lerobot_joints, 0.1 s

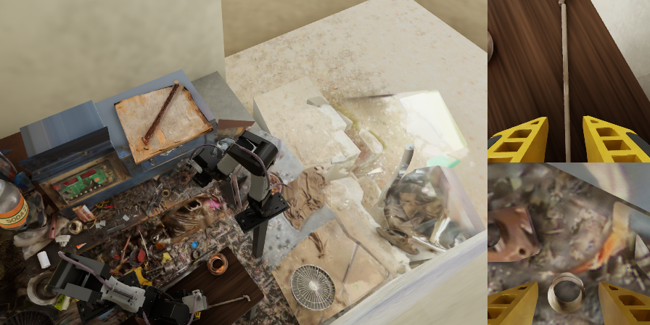R joints 26 91 23 12 4 -3, 282 -183 16, 54 19 -82, 44 -90 7, 51. L joints -135 93 22 12 -16 -24, -176 68 7, -16 -56 -82, -96 29 0, 29. Camera -398 6 1256, 44 -26 -86, -50 -86 0
{"right_j1.pos": 25.8, "right_j2.pos": 90.6, "right_j3.pos": 23.1, "right_j4.pos": 12.0, "right_j5.pos": 4.0, "right_j6.pos": -2.6, "right_grip.pos": 54, "left_j1.pos": -135.4, "left_j2.pos": 93.0, "left_j3.pos": 22.3, "left_j4.pos": 12.4, "left_j5.pos": -15.6, "left_j6.pos": -24.1, "left_grip.pos": 31}

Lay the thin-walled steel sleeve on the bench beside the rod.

{"right_j1.pos": 25.8, "right_j2.pos": 90.7, "right_j3.pos": 23.2, "right_j4.pos": 12.0, "right_j5.pos": 3.9, "right_j6.pos": -2.6, "right_grip.pos": 49, "left_j1.pos": -135.4, "left_j2.pos": 93.0, "left_j3.pos": 22.3, "left_j4.pos": 12.4, "left_j5.pos": -15.5, "left_j6.pos": -24.1, "left_grip.pos": 35}
